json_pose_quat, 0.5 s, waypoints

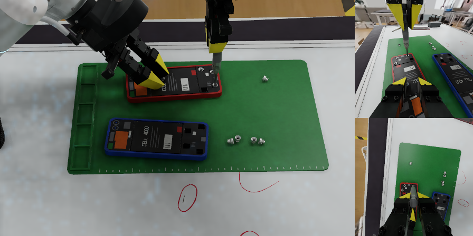R 836 -49 117, 1 -2 -100, -99 -11 0, 14. L 846 42 42, -18 -68 -71, -97 26 -1, 25. Camera -4 29 846, 68 -1 -73, -2 -100 0
{"right": {"position": [0.836, -0.049, 0.117], "rotation": [0.006, 0.746, -0.666, 0.009], "gripper": 0.014}, "left": {"position": [0.846, 0.042, 0.042], "rotation": [0.298, 0.562, -0.735, 0.233], "gripper": 0.025}}

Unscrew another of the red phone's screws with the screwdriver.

{"right": {"position": [0.835, -0.051, 0.132], "rotation": [0.007, 0.782, -0.623, 0.009], "gripper": 0.000}, "left": {"position": [0.845, 0.042, 0.046], "rotation": [0.293, 0.565, -0.735, 0.232], "gripper": 0.024}}
